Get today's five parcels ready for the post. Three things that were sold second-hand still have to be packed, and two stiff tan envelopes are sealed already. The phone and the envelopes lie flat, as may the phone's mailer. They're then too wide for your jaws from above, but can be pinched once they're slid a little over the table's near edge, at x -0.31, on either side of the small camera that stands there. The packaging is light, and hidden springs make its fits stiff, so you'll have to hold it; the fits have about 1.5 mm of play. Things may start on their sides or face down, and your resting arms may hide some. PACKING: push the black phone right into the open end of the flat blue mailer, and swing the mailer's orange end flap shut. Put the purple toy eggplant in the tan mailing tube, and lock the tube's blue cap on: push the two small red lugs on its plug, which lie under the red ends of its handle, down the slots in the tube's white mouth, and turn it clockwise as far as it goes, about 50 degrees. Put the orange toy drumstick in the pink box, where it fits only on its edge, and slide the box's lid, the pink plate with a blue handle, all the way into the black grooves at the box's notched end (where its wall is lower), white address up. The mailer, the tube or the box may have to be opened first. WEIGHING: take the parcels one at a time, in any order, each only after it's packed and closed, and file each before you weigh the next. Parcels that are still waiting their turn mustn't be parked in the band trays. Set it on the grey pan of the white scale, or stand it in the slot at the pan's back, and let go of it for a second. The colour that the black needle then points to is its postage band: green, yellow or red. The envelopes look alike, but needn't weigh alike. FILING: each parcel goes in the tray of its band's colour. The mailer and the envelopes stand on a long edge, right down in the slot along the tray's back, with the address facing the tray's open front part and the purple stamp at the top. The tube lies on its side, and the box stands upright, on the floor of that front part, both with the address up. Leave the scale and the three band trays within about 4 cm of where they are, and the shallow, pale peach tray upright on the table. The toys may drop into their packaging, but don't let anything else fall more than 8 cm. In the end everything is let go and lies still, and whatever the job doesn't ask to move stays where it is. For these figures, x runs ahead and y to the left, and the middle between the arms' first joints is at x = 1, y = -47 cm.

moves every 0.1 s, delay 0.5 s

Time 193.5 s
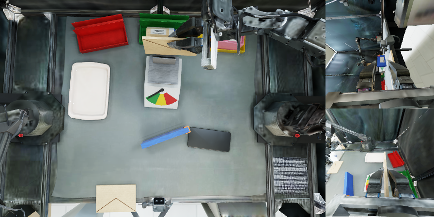C586 R505609301410543504503499600006 L463665161589499545501600501033

R497513507
R496513507
R498509505
R499503504
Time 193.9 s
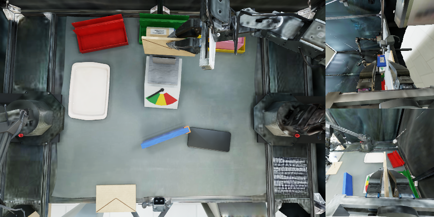C586 R504610301410542504504500600006 L463665161589499545501600501033

R499501502
hold
hold
R499498501
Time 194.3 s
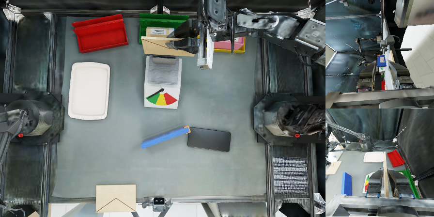C586 R504613303410544504505500600006 L463665161589499545501600501033

hold
R499498501
hold
R499497500
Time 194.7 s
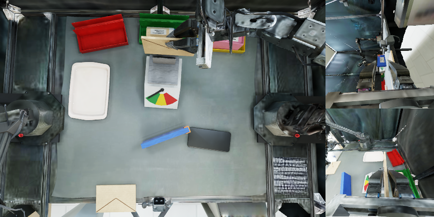C586 R504614303410544505506501600006 L463665161589499545501600501033

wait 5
R501503500500500501495
R502506502
R503512502
R505515503
R506517503
R504517501
R503516499
